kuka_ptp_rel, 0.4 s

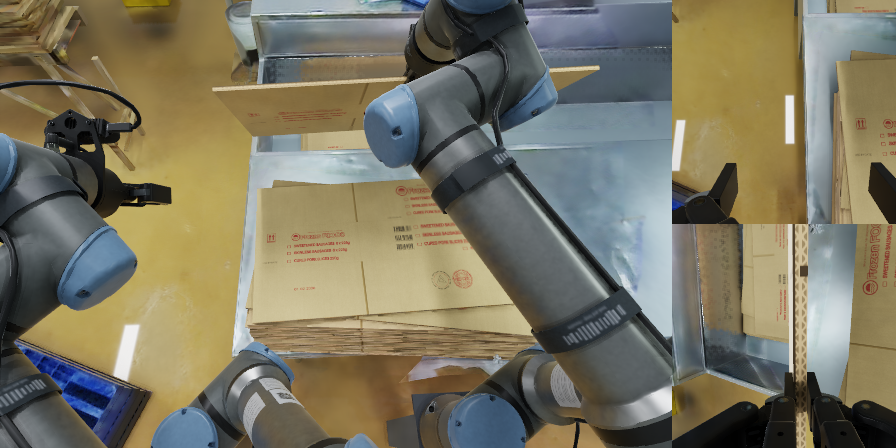R joints -61 -83 -86 -71 76 113, 575 -160 588, 53 2 -85, -85 -3 -53, 9. L joints -44 -53 -111 -84 71 41, 373 326 518, 47 1 -88, 1 -100 0, 87. Camera 10 2 1047, 49 -2 -87, -4 -100 0

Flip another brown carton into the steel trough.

R: PTP_REL {A1 -0.59, A2 -2.13, A3 1.57, A4 0.72, A5 0.29, A6 -0.54}
R: GRIP(0.5)
L: GRIP(87.5)
